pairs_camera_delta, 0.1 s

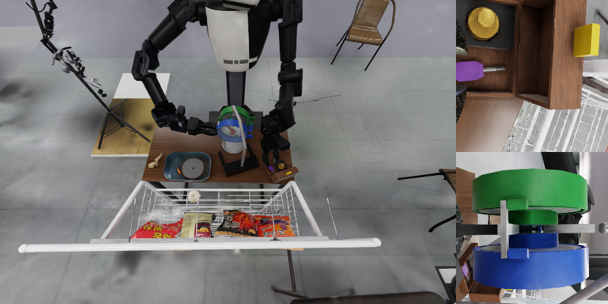R -45 -113 934, 99 17 -3, -16 87 -46, 11. L 234 63 968, 18 78 60, -92 35 -18, 31. Camera 953, 0 -46 -89

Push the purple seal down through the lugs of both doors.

R: position x=+0 y=+0 z=+0 grip=-11 | L: position x=+4 y=+17 z=+16 rotation rx=+0.5 ry=-0.1 rz=-0.5 grip=-5
